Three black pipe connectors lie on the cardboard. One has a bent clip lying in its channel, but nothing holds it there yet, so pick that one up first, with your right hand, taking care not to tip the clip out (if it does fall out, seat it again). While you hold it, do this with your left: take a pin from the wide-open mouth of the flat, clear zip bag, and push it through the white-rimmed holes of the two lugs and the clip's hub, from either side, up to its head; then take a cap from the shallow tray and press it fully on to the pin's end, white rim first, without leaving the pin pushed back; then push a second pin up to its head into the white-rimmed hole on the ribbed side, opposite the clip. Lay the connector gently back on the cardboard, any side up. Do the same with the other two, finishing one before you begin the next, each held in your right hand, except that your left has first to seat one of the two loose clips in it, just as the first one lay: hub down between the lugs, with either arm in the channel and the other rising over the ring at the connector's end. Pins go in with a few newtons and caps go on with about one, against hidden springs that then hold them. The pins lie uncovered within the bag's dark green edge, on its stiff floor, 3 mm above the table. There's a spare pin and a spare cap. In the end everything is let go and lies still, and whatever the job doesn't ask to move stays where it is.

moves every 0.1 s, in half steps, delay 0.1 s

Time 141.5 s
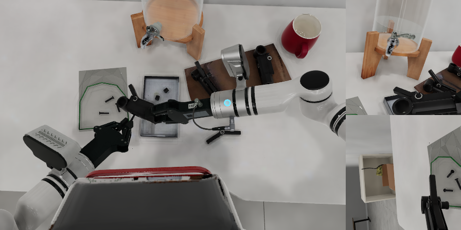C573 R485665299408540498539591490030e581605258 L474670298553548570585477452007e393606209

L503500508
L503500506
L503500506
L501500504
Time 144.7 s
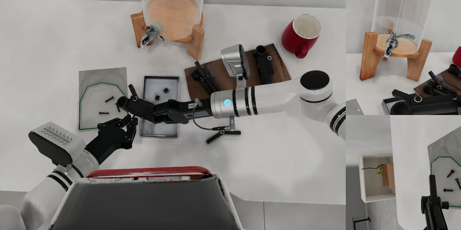C573 R485665299408539498539591490030e581605258 L475671299553548570585477452013e395607210

L494514487
L495508495500500500493
L496504499500500500493
hold
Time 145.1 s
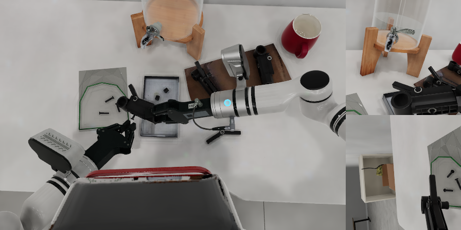C573 R485665299408539498539591490030e581605258 L475673297553548570585477452006e398608205

hold
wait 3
L501502504
L504500509
L506498513
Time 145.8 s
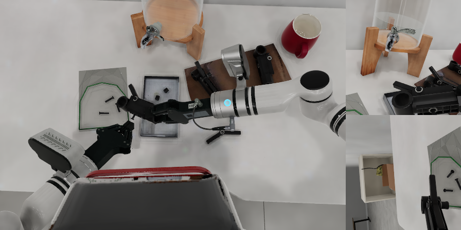C573 R485665299408540498539591490030e581605258 L475673297552548570585477453002e398608205

L505498515
L505498515
L505496515
L504498513
